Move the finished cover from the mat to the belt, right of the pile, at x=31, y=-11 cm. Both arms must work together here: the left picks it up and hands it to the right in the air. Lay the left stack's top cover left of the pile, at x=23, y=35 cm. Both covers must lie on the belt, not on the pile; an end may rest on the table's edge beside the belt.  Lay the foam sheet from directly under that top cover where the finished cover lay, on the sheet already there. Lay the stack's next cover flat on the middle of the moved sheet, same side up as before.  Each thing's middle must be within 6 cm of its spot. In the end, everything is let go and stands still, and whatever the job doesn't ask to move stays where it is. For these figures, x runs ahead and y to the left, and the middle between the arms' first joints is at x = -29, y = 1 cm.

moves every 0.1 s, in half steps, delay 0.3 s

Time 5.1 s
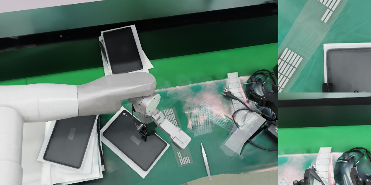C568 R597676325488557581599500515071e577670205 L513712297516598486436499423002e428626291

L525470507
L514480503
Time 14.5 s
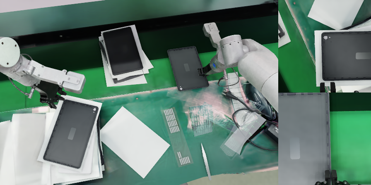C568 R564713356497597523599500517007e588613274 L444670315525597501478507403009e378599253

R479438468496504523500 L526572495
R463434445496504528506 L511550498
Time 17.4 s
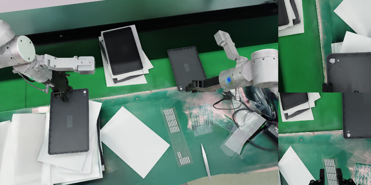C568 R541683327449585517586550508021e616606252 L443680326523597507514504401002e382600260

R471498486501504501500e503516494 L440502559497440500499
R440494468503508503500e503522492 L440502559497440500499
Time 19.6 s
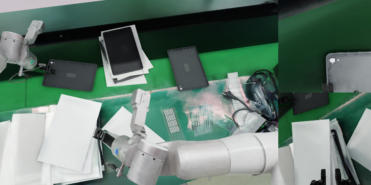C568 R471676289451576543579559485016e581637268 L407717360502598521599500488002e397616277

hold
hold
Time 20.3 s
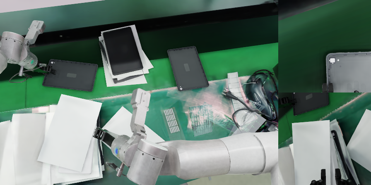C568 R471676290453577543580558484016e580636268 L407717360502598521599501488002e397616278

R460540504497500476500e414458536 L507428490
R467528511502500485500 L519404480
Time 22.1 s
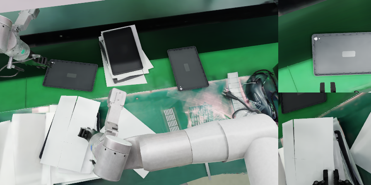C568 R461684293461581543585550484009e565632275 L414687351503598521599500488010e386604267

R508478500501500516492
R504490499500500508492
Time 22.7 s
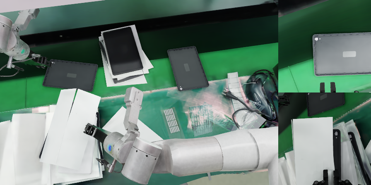C568 R462675293443568546572568487009e579635270 L415687352503598521599500488010e386603267

hold
hold
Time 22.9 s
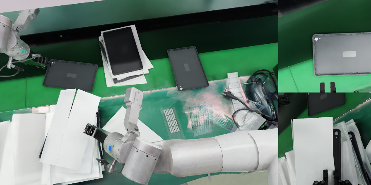C568 R462675293443568545572569487009e579636269 L415687352502598521599500488010e387601267

hold
hold
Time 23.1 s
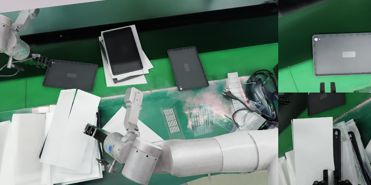C568 R462675293443568545572569487009e579636269 L415687352502598521599500487010e387601267

hold
hold
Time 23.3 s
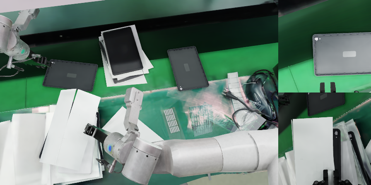C568 R462675293443568545572569487009e579636269 L414687352502598521599500488010e387601267

R515492502500494500492 L503496494500506500500
R531486504499488501492 L506492489500514500500
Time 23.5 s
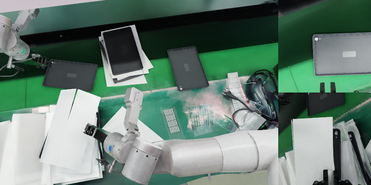C568 R462675293443568545572569487009e579636269 L414687352502598521599500488010e387601267

R567480514498476504492 L511480479500530500500
R597482519498464504492e626488430 L517472471500542500500
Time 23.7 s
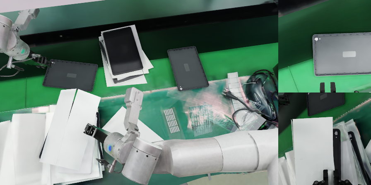C568 R463675293443569545572568487009e580636269 L415687351503598521599500487010e387601267

R628500532498462504492e634486406 L525464463503552500500
R636522526494462505492 L529460457504560499500
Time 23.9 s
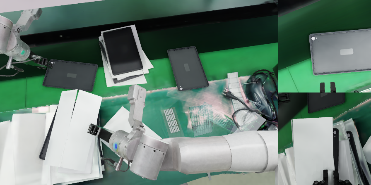C568 R466674292439568539572569492009e586634267 L416686350504598521598500479010e386601266

R642542530493462504492 L530462450501564499500e483468467
R640544534496460504492 L529464449503566500500e487466468
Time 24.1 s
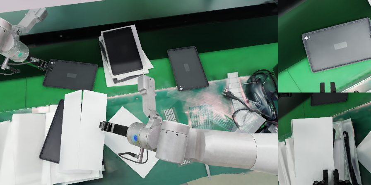C568 R475671293432567529571571503009e598632260 L418683347507598520593501462010e384600264

R611568531499472493492e521504467 L529466449503568500500
R578588526503486483492e499524484 L530470450503566500500
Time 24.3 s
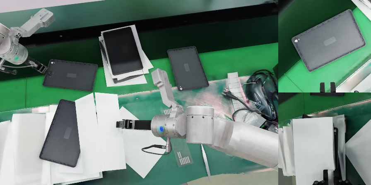C568 R487674294426565516567573513009e608629252 L421680342512597519582501443010e382599261

R528596501503494483492 L530476447503564500500
R507600496503498483492 L533480448504564499500
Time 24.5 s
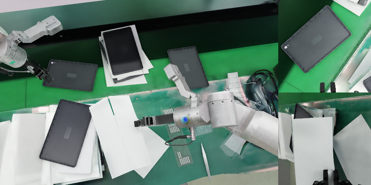C568 R500679297424565505565573522009e613627248 L425676337517597516565502424010e381595258

R495582491503498486492 L533486448504564499500
R493564493503500486492 L533490448503564500500
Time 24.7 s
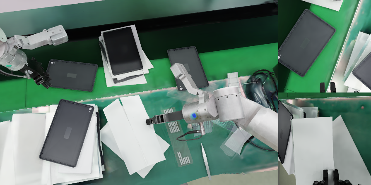C568 R507688300429570503568568526009e613629246 L428674332520597512545502411010e380594255

R495546494505500487492 L529494452503556500500e493514490
R495540494503498489492 L526496457503548500500e495514491
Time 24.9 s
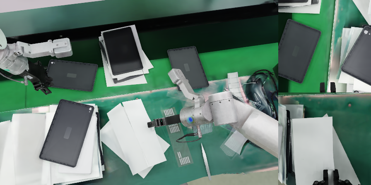C568 R508697300433574504572563528009e611632247 L432672326523597509522504403010e379593253

R497524497502500493492 L520500468501534499500
R497508497e494512497 L512500481500522500500
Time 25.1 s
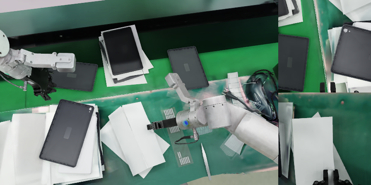C568 R508703300437577506575559529009e609634247 L435671321524597504499505400010e379593252

R497500497 L505500493500508500500
R496500496
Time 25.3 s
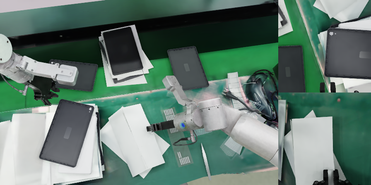C568 R508706299440580507577556530009e608635248 L438671317524597501484505402010e378595252

R496500496
R496500498
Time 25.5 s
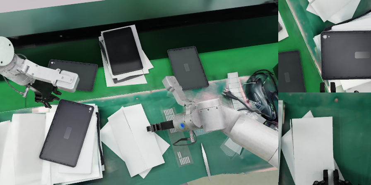C568 R508707300440580507578555529009e608635248 L439671315525597500478505403010e378595252

R496500498
hold
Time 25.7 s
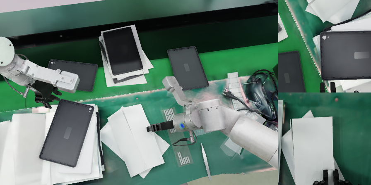C568 R508707299440580507578556529009e608636247 L439671315525597499477505403010e378595252

hold
hold
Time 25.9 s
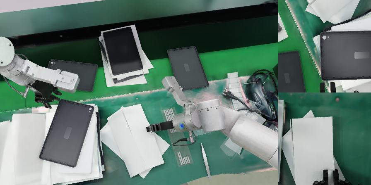C568 R507707299440580507578556529009e608636248 L439671315525597499477505403010e378595252

R500500500500500500514 L510512502
R500500500500500500510 L521526502
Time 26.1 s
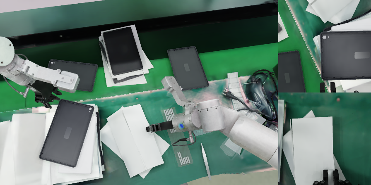C568 R507707299440580507578556529009e608636248 L439671315525597500477505403010e378595252

R500500500500500500508 L541552500
L555574501
R513498505 L541578497
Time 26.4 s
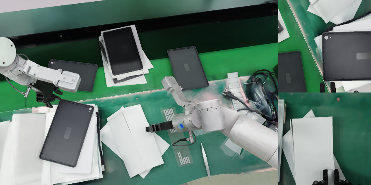C568 R507707299440580507578556529014e608636248 L440672316525597501478506403010e379594253

R525498509 L523570495
R544490524 L509550498
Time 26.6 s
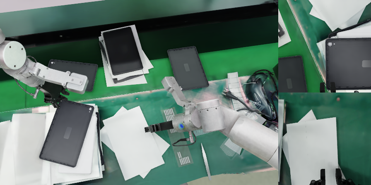C568 R507707299440580507578556529018e608636248 L445677317525597501478507403010e381594256

R555480536500500500500 L503532497
R562460555499500501512 L499518499e500516503
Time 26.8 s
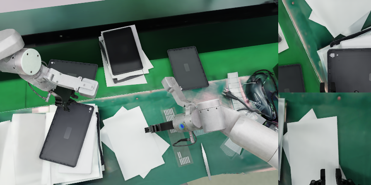C568 R508707299440580506577556530018e608636247 L449685317525597501477507403010e383594261

R565444570497502503512 L500510497e497514500
R568430582498502504518 L500506497500500500490
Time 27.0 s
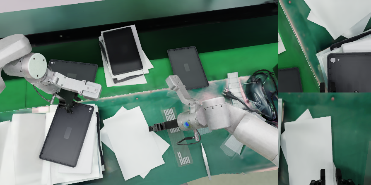C568 R512706300439579505577557530018e610634247 L449689317525597500477506403010e384595263

R569426583498502504512 L499504499500500500490
R563430580500502503515
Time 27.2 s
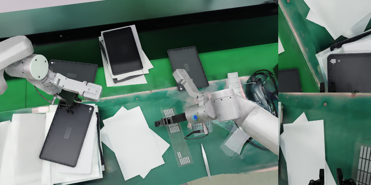C568 R518702305439579503576558530025e611631247 L450690317524597500477506403010e384596263

R557436573500502503510e497450532
R538454552500500503509e499452528 L497482500
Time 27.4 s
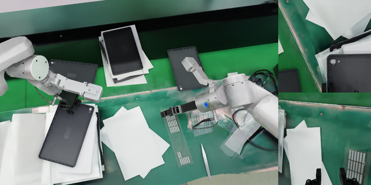C568 R524695312437578501575560529035e611628249 L450691317524597500477506403003e384597263

R531468539 L497464500
R513482520 L501452504
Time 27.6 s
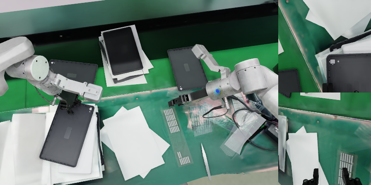C568 R530689318436577501574561528044e611624252 L450691317524597500477506403001e384597263

R504492510 L501452504
R501498504e503476506 L501470504
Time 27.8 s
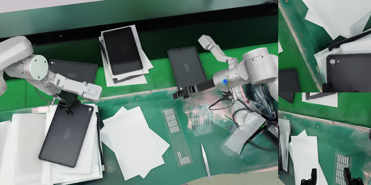C568 R533685323435576500573562528049e611620254 L449689316524597499477505403002e384596263

R503498503e503476506 L500488503
R505494506 L500498500
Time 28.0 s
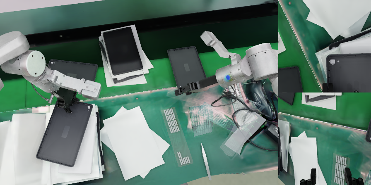C568 R534684324436577501574562528050e611619255 L449685317524597499477505403002e383595262

R503494506
hold
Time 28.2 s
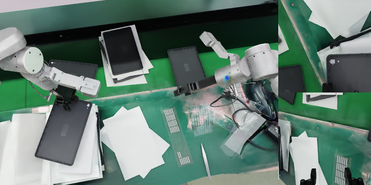C568 R534684324435576500573562528050e611618255 L449682317524597500477506403002e383595261

hold
hold
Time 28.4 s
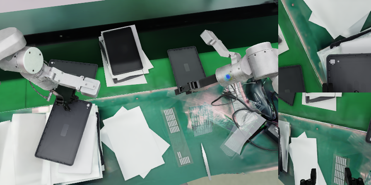C568 R534683325436577501574561528050e611617256 L449682317524597500477506403002e383595261

hold
hold
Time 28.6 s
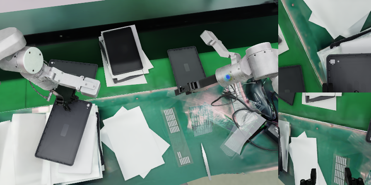C568 R534684325436577501574561528050e611617256 L449682317524597500477506403002e383595261

hold
hold
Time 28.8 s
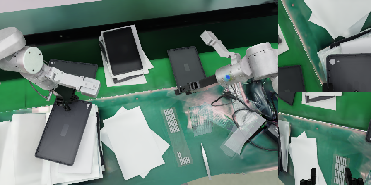C568 R534684325436577501574562528050e611616256 L449682317524597500477506403002e383595261

L514500498500492500499
L530500497499486501499
